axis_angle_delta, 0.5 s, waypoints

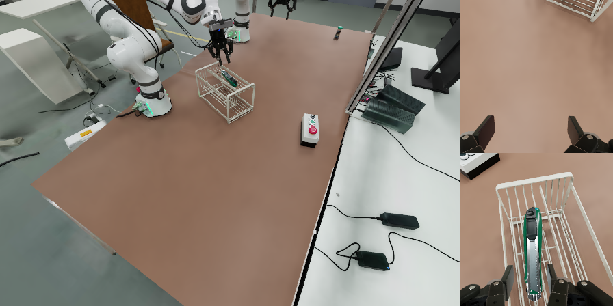R 284 -229 222, 47 -30 -83, -54 -84 0, 45. L 430 140 341, 1 -19 -98, -100 -1 -1, 88. Camera 814 -1087 757, -30 51 -80, 87 50 -1

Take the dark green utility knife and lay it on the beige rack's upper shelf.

right position: -2.4 1.3 5.7; rotation: -0.96 -0.20 0.19 0.4; gripper: 4.5
left position: 0.0 0.0 0.0; rotation: 0.58 0.03 0.81 0.1
